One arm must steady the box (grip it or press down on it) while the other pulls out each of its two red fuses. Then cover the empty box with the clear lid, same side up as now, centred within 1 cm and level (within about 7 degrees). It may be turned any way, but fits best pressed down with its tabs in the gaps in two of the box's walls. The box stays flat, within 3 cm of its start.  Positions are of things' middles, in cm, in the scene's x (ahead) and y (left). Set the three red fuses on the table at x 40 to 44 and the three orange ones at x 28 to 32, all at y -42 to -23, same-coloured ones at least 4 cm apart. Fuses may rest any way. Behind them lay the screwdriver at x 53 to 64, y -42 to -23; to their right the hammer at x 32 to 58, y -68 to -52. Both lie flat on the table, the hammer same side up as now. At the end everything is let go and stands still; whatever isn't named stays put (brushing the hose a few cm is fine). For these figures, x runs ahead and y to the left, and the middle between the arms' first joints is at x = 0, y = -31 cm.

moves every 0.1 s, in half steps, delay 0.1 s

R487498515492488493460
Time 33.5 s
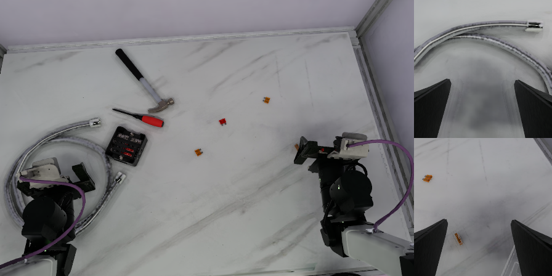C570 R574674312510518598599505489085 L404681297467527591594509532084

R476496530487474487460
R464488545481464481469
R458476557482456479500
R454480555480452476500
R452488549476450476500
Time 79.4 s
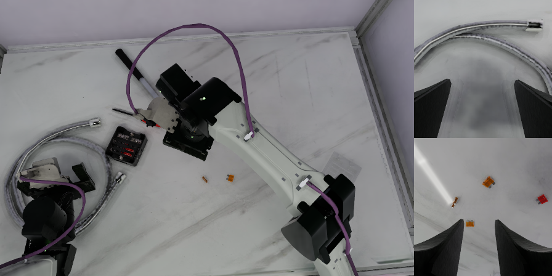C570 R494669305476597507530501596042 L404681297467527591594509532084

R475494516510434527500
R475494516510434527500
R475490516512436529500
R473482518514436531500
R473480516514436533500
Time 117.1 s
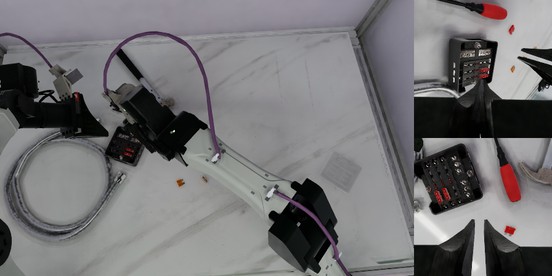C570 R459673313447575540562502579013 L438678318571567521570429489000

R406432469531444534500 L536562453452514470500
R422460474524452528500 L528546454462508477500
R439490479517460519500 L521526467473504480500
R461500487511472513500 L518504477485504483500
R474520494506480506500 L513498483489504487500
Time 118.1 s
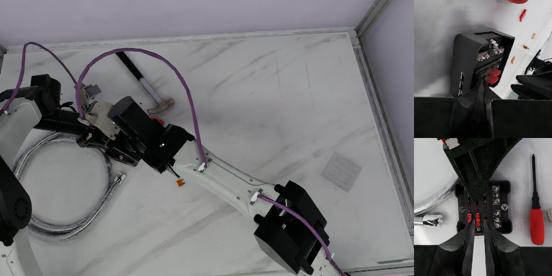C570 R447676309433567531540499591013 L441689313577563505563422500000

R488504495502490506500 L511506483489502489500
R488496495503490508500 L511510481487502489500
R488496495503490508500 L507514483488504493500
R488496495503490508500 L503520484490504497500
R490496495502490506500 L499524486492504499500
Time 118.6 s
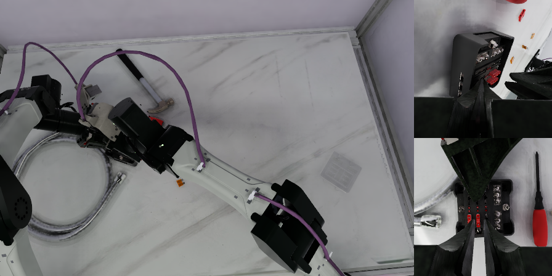C570 R446677309433567530540499592013 L442689313578562505562422501000

R490496495502490506500 L499522486492504499500
R492496495502492506500 L501522484492504499500
R492496497502494504500 L501522484492506499500
R494496498502494504500 L501522484492506499500
R494498498502494504500 L501522484492504499500
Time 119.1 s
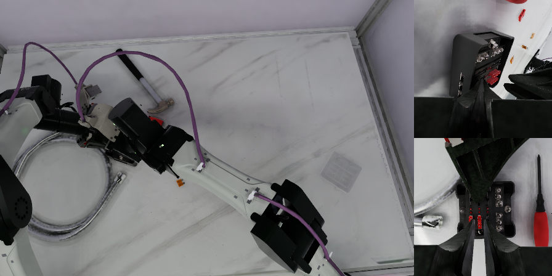C570 R446677308431567529539499592013 L442689313578562505562422501000

R494498498502494504500 L501522484492504499500
R494496498502494504500 L499522484492504499500
R494498498502494504500 L501522484492504499500
R494498498502494504500 L501522484492504499500
R494498498502494504500 L501522484492504499500
R494498498502494504500 L501522484492504499500
R494496498502496504500 L501522484492504499500
R496498498 L501522484492504499500
L499522486492504501500
R498496500 L497520488494504504500
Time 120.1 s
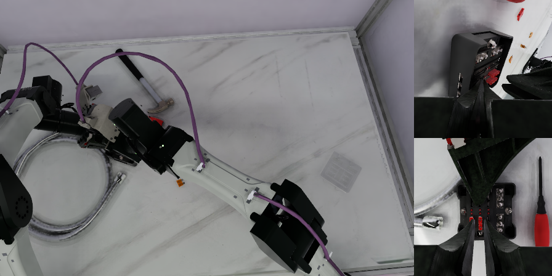C570 R445677308430566529537499593013 L443689312580560504560420502000

R498494500 L495520490496504506500
R498494500 L493518491497504508500
R498494500 L493520491497504508500
R498494498 L493520491497504508500
R498494498 L492520493497502508500
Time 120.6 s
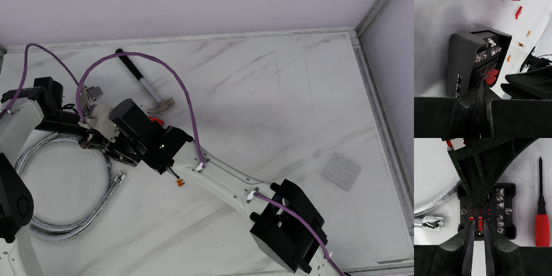C570 R445677308430566529537499593013 L443689312581559503559419502000

R500494500 L492520493497502508500
R500496500 L492520493497502508500
R500496498 L493518491495502508500
R500496500 L493520491495502508500
R500496500 L493518491495502508500
R500496500 L499496490494500502500
R500496500 L505474488492500497500
R500496500 L504444494504500498500
R500496500 L502418500514500501500
R500496500 L496400498526498504500
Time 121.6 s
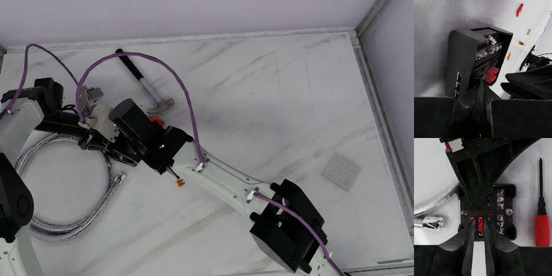C570 R445677308430565528537499593013 L443689311580559502559420502000

R500496500 L489384491534498507500
R500472500504498504500 L491416489524498502500
R500446500505498508500 L496462494510498499500
R496422494509498511500 L498510496494498494500
R493394489511498515500 L499538492485496493500
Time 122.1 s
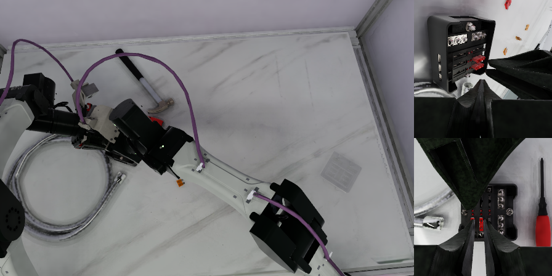C570 R445677308430565528536499593013 L442683309578562505562422495000

R491420485509496511500 L501536492485496493500
R491456483506496506500 L500520496488496493500
R493486485 L500494500496496494500
R499514490498498498500 L498496502
R500522494496500496500 L498498502
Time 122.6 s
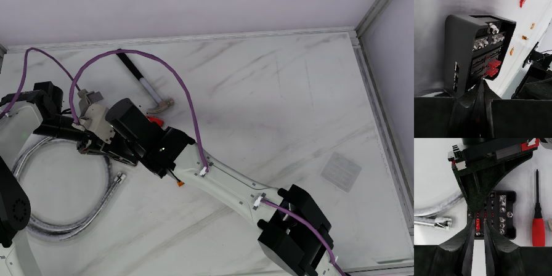C570 R444671306427563528534498594013 L443689307580560500560420501000

R500524498 L498498502498496498500
R500532498496500496500 L498500502
R500538498494500494500
R500538498494500494500
R500532498496500494500 L498504500496496500500
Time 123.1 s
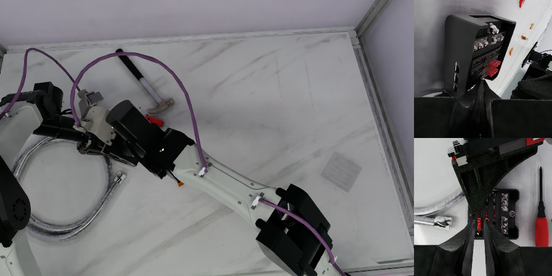C570 R444674306428564527534499594013 L443689307580560500560420501000

R500520498 L498508500494496500500
R498510498 L494512502496498502500
R498510500 L490518501500498506500
R500510500 L488520503501500510500
R498510498 L488520503501500510500
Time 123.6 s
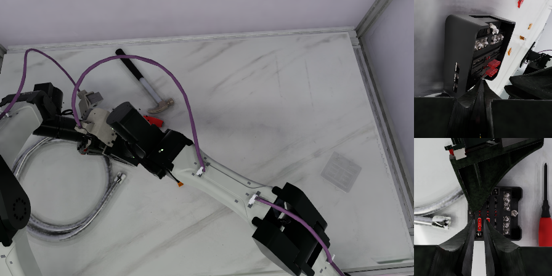C570 R444675305428564527534499594013 L443689307581559500558419502000

R498510498 L488518503501500510500
R498510500 L488518503501500510500
R500510500 L490518503501500510500
R498510498 L490518503501500510500
R500510498 L490518503501500510500
R498510498 L488518503501500510500
R500510500 L490518503501500510500
R500510500 L490518503501500510500
R498510500 L490518503501500510500
R498510498 L490518503501500510500
R498510500 L490518503501500510500
R500510500 L490518503501500510500
R500518498 L488518503503502510500
R500526498496500496500 L488516505505504510500
R500534498494500494500 L488516505505504510500
R502540498494500494500 L488516505505504510500
R502542498494500494500 L488516505505504510500
R502534498494500494500 L488516505505504510500
R502528498496500496500 L488516505505504510500
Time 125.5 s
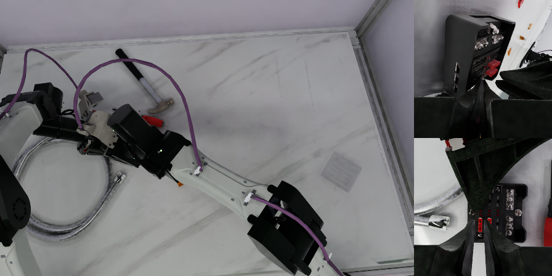C570 R444679305430566526534500594013 L443689307581559500559419503000

R502530498496502494500 L488516505505504510500
R502532498496502494500 L488516505505504510500
R502532498494502494500 L488516505505504510500
R502530498496502494500 L488516505505504510500
R500522498 L488516505505504510500
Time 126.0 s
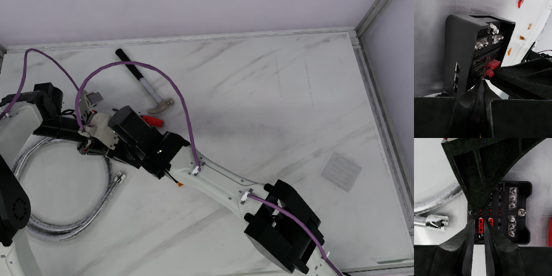C570 R444683305431568525534500594013 L443689307581559500559419503000

R500514500498502498487 L488516505505504510500
R500514500498502498487 L488516505505504510500
R500514498496500498494 L488516505505504510500
R500514496 L488516505507504511500
R498514496 L488516505507504511500
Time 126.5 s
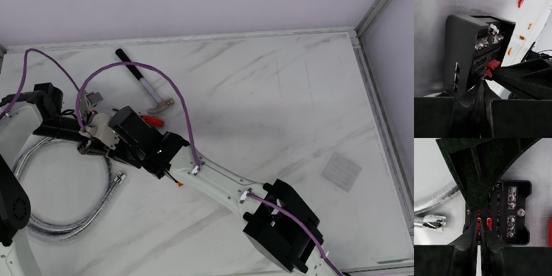C570 R445683305431568525534500594004 L443689307581559500559419503000

R498514496 L488516505507504511500
R498514496 L488516505507504511500
R498514496 L488516505507504511500
R498514496 L488516505507504511500
R498514496 L488516505505504510500
R500514496 L488516505505504510500
R500512496 L488516505507504511500
R500512496 L488516505507504511500
R500512496 L488516505507504511500
R500512496 L488516505507504511500
R500514496 L488516505505504510500
R500512496 L488516505507504511500
R500512496 L488516505507504511500
R500512496 L488516505507504511500
R492478501504500506498 L488516505507504511500
R484444505509500515498 L488516505507504511500
R475412510514500521498 L488516505507504511500
R469378514518498529498 L488516505507504511500
R460346519523498536498 L488516505507504511500
R460348519523498536498 L488516505507504511500
R460348519523498536498 L488516505507504511500
R460350519523498536498 L488516505507504511500
R460350519523498536498 L488516505505504510500
R460350519523498536498 L488516505507504511500
R460350519523498536498 L488516505507504511500
R460350519523498536498 L488516505507504511500
R462350519523498536498 L490516505507504511500
R462352519523498536498 L488516505505504510500
R463356517524498534498 L488516505507504511500
R463356517524498534498 L488516505507504511500
R463356517524498534498 L490516505507504511500
R464358519522498534498 L490516505507504511500
R500500500500500500498 L488516505507504511500
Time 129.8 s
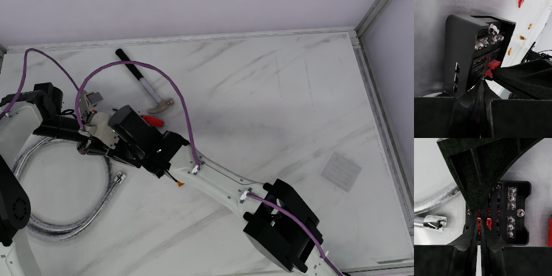C570 R444682306431568525534500594004 L443689307581559500559419503000

R500500500 L488516505507504511500
L490516505505504510500
R498494500 L490516505507504511500
R492460505505500508498 L490516505507504511500
R483426511513500517498 L488516505507504511500
R477394514516498525498 L490516505507504511500
R469360518522498532498 L490516505507504511500
R464336523527498538498 L490516505507504511500
R478366520522502530498 L490516505505504510500
R501460512508504507498 L490516505505504510500
R514542507495506490498 L490516505507504511500
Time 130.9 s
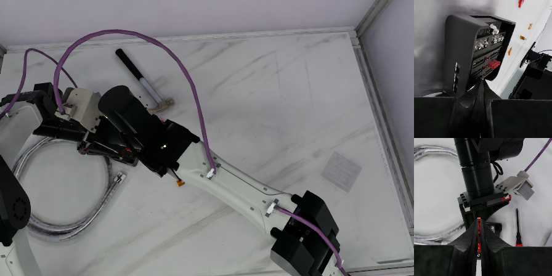C570 R435644309413537532531491595004 L443689307581559500559419503000

R522590506488508479498 L488516505507504511500
R526602504486508475498 L490516505505504510500
R526602504486508475498 L490516505505504510500
R526602504486508475498 L490516505507504511500
R526604504486508475498 L490516505505504510500
R526604504486508475498 L490516505505504510500
R526602504486508475498 L490516505507504511500
R526604506486508475498 L488516505507504511500
R526604504486508475498 L490516505507504511500
R526604506486508475498 L490516505505504510500
R526604506486510475498 L490516505505504510500
R526604506486510475498 L490516505507504511500
R526604506486510475498 L490516505507504511500
R500500500500500500498 L490516505507504511500
L490516505505504510500
L490516505505504510500
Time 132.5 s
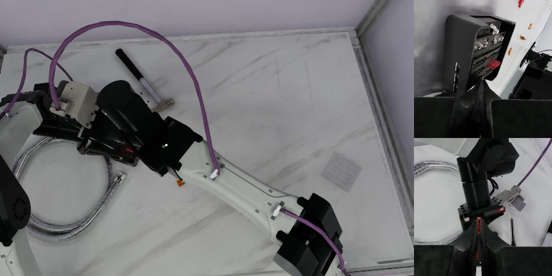C570 R434641309411534531530491595004 L443689307581559500559419503000

R504510500 L490516505507504511500
R508518503496504494498 L488516505507504511500
R510520503496504494498 L488516505505504510500
R510520503496504494498 L490516505505504510500
R537530509497504490498 L492510503504502506500
R565538515495506488498 L496506502502502504500
R591550519495506484497 L500500500500500500500
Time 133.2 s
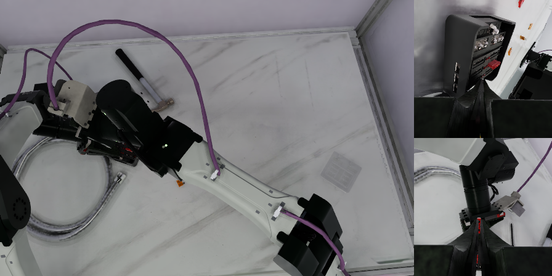C570 R435640307410532530529491595004 L443689307581559500559419503000

R604554526495508482498
R609558538497508482498
R608566536498508480498
R606572528496504480498
R605576522496504478498
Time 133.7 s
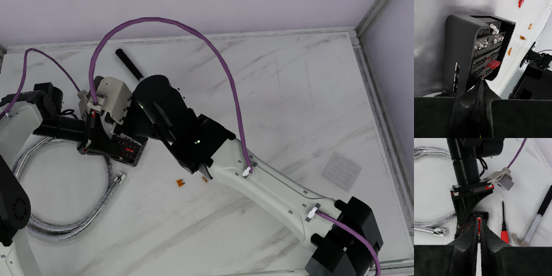C570 R452643312413537533532491594004 L443689307581559500559419503000

R605574520496502480498
R607570522496504480498
R607570520496504480498
R607572520496504480497
R607574516494502477498
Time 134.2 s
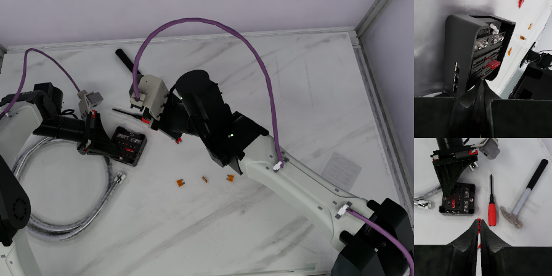C570 R469648316417542535534489593004 L443689307581559500559419503000

R607576514492502477498
R609578512492502477498
R612584506488502475497
R614588503486500475497
R612590499486500475498
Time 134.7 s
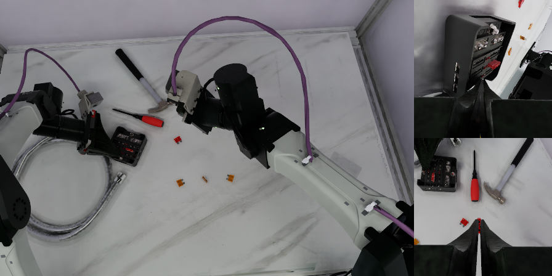C570 R486652322420546538536485592004 L443689307581559500559419503000

R613594495484500475497
R613594493482500475497
R611592492482500475498
R597610485476500474498
R582624478472498476498
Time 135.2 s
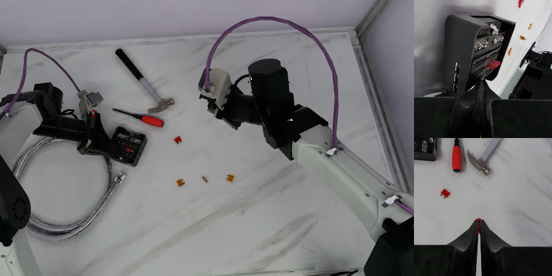C570 R503658326424551541537483591004 L443689307581559500559419503000

R560626470470498478497
R545632467465498479498
R535638465461498479498
R531642462459498479497
R529632460461498481498
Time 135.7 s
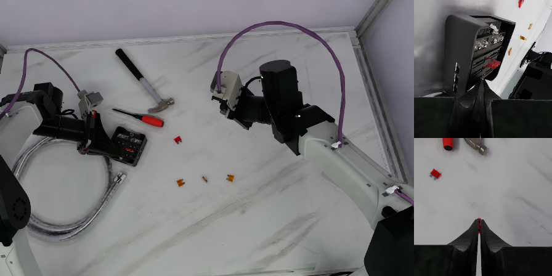C570 R508666327427557538536486592004 L443689307581559500559419503000

R529614462465498483498
R527602464467498483498
R527598464467500483498
R527598462467500483497
R529594466467500483498
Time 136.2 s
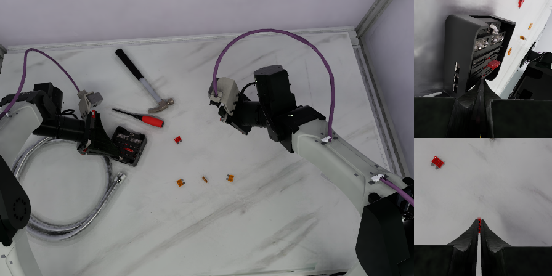C570 R508673326428561533535491593004 L443689307581559500559419503000

R529590466469500486498
R527584468471500486498
R525576468473500486498
R524570470475500488498
R526568472475500488497
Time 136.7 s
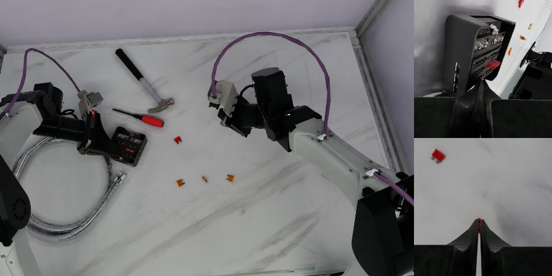C570 R509676325429563531535493593004 L443689307581559500559419503000

R526568472475500488498
R524568472475500488497
R524568470477500488498
R524568470477500488498
R524570470477500488498
R524570470477500488497
R524568470477500488497
R526568470477500488497
R526570470477500488497
R526568472477500488497
R524570470477500488497
R524568470477500488498
R524570470477500488498
R500500500500500500497
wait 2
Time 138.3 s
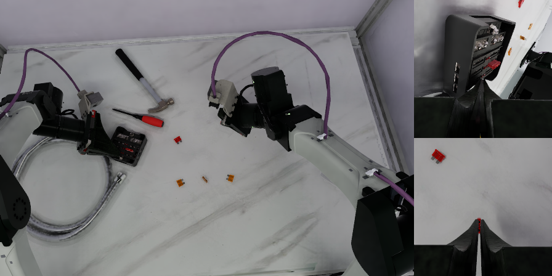C570 R508675326429562532535492593004 L443689307581559500559419503000

R506510494
R509518489492500495497
R509520487490500495497
R513532481486500495497
R516544475485500493498
R520554469481500493497
R523566466477500490497
R525574460475498490497
R527582458471498490497
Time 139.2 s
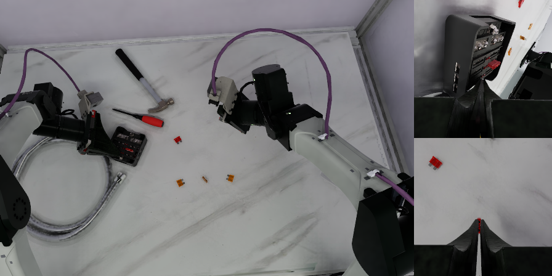C570 R508673327428561533535491593004 L443689307581559500559419503000

R529588456471500488498
R529588456471500488497
R530592454469500486497
R530592454469500486497
R530596452469498486497
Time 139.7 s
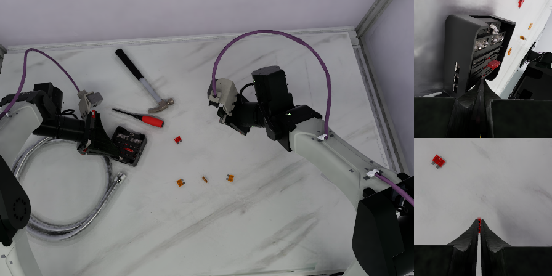C570 R508674326428561532535492594004 L443689307581559500559419503000

R532600452467498485498
R532598452467498485497
R532592454469500488497
R529584456471500488497
R529580458473500488497
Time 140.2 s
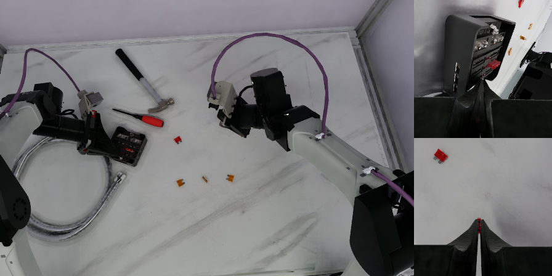C570 R508677324428563529534495594004 L443689307581559500559419503000

R529578460475500488497
R529578460475500488498
R529578460475500488498
R529576462475500488497
R527574462475500488497
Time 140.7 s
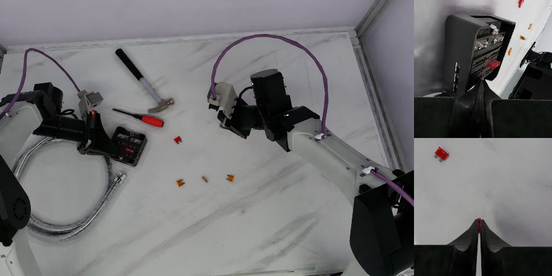C570 R509678324429564529534496594004 L443689307581559500559419503000

R525568466477500490497
R520556471481500491498
R520550473483500493497
R520550473483500493497
R520550473483500493497
R520550473483500493497
R520550473483500493498
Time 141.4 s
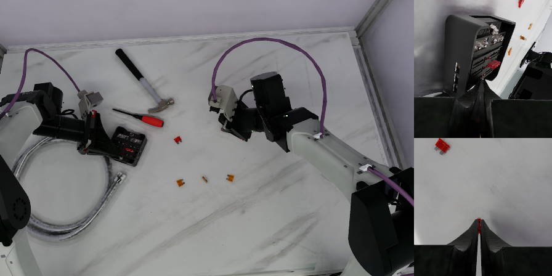C570 R510681322429566527534499594004 L443689307581559500559419503000

R516544475485500493497
R511530483490498495498
R503510492
R500506494
R502506494
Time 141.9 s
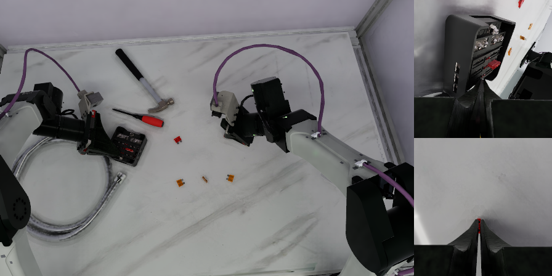C570 R512686320431569523534503594004 L443689307581559500559419503000

R502506494
R502506494
R502506494
R502506494
R502506494
R502506496
R500506496
R500504496
R502504496496502498516
R502504496496502498516
R502506496496502498514
R500502500
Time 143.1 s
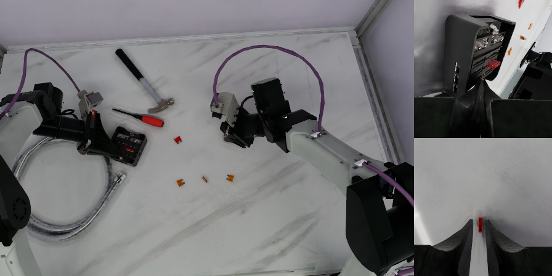C570 R512687319431570521533505594018 L443689307581559500559419503000

R498498504
R498494506
R497494508
R495462510510502503500
R495430512518502505500
R495398514525502510500
R493368517533502513500
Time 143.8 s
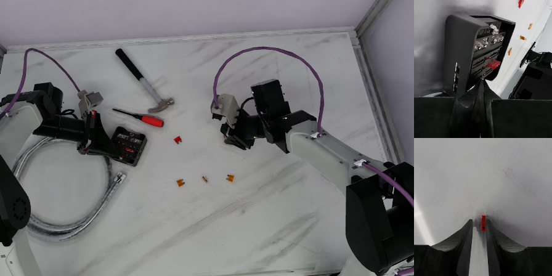C570 R512686318431570521533505594018 L443689307581559500559419503000

R475350518537502515500
R459354515535502515500
R435394505525502510500
R412426499515502507500
R396442502514504507500
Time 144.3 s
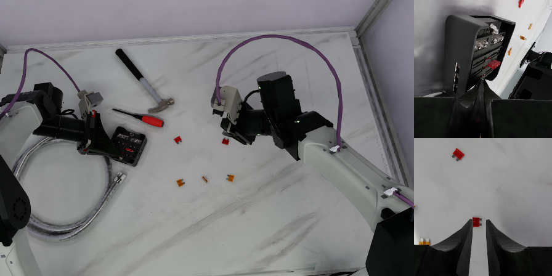C570 R506670316427563527531496595018 L443689307581559500559419503000

R419444516514508507500
R422456520512512507500
R420464522510512507500
R404466519510512507500
R414462518510510507500
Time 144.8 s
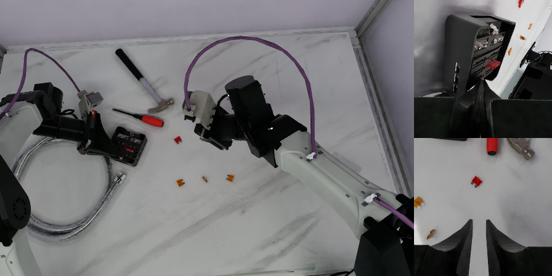C570 R492669313427564525530497595018 L443689307581559500559419503000

R412458517509510509500
R412456519509512509500
R400456517509512509500
R415460512509510509500
R415464508507510509500
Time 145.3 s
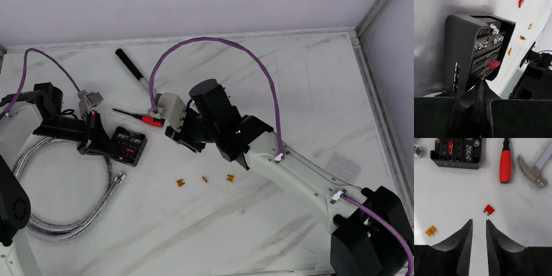C570 R476669310427563524529498596018 L443689307581559500559419503000

R415464510507512509500
R401460513507512509500
R415462508507510509500
R416466502506510506500
R418468502504510506500
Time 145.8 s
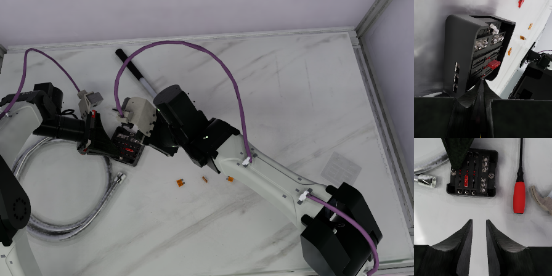C570 R462669308426563524529499596018 L443689307581559500559419503000

R406466503504512506500
R420468500504510506500
R438490497500510502500
R456504503500510500500
R461510511500512500500
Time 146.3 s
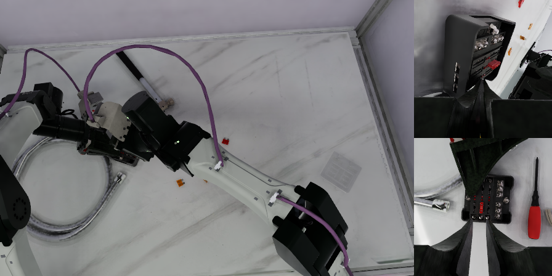C570 R450671306427564522530501595018 L443689307581559500559419503000

R469504512502510502500
R473498510504508502500
R477486510506508504500
R477480514508508505500
R477480514508508505500
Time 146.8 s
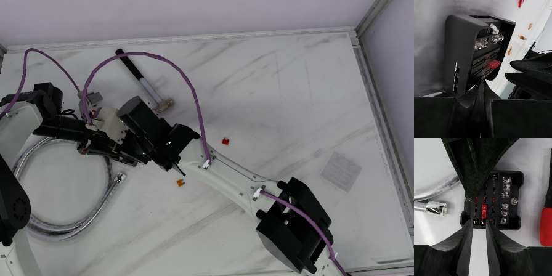C570 R449678306430568521531503595018 L443689307581559500559419503000

R477482514508508505500
R477484512506506504500
R477484510506506504500
R475482512508506507500
R477476512508506507500
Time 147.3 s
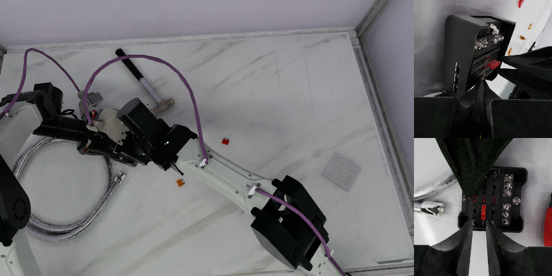C570 R449682306432570520532504595018 L443689307581559500559419503000

R477470512507506509500
R475468512509506509500
R475468512509506509500
R475468512509506509500
R475468512509506509500
R475468512509506509500
R477468512509506509500
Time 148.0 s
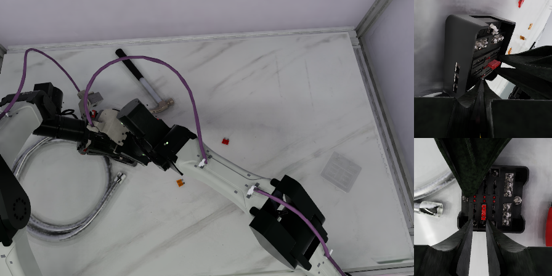C570 R449682306432570521533504594018 L443689307581559500559419503000

R481472513507504509500
R487480511506502506500
R491486509
R493486510
R495490508
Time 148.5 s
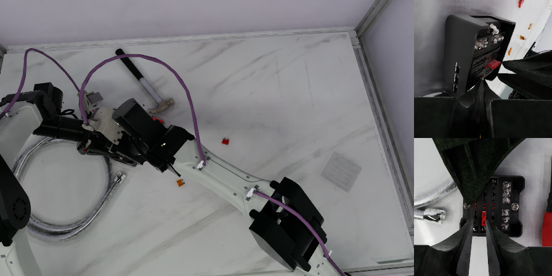C570 R447679307430568523533502594018 L443689307581559500559419503000

R496492506
R498494506
R498494506
R498494506
R496494506
R498494506
R498494506
R498494506
R498494506
R498494506
R498494504
R498496504
R500498502500500500500
R500500500
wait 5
R500500502 L496504502502500502500
R498500506 L494508502504502506500
R495500508 L494508502504502506500
R495500510 L494508502504502506500
R499502510 L494508502504502506500
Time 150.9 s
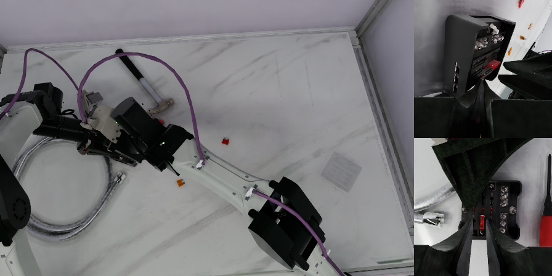C570 R445679308430567524534502594018 L443689307581559500559419503000

R501504508 L494508502504502506500
R506512506 L494508502504502506500
R508518503496500496500 L494508502504502506500
R510520501494500494500 L494508502504502506500
R510522501494500494500 L494508502504502506500
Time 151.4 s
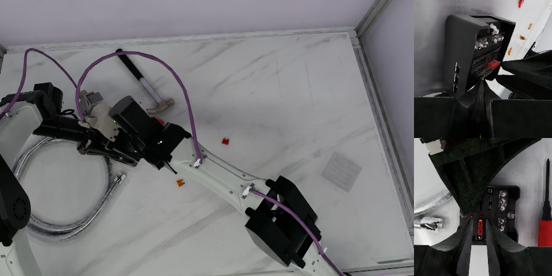C570 R444680308430567524534502594018 L443689307581559500559419503000

R510522501494500494500 L494508502504502506500
R512522501496500494500 L494508502504502506500
R510514501 L494508502504502506500
R510508503 L494508502504502506500
R510508503498500498482 L494508502504502506500
